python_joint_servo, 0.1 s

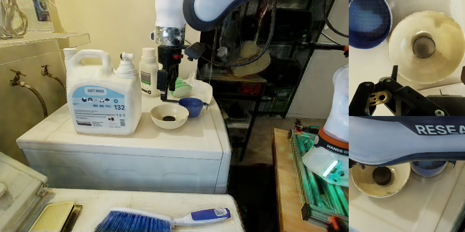R joints 12 11 8 -105 -3 119 12, 585 202 118, 2 -1 -100, -14 99 -2, 87. Camera 327 712 354, 36 -80 -49, -90 -43 4
arm.servo_j([0.211, 0.190, 0.137, -1.836, -0.060, 2.072, 0.216])
arm.gripper.move(0.087)

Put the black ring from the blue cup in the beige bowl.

arm.servo_j([0.207, 0.189, 0.139, -1.820, -0.042, 2.038, 0.198])
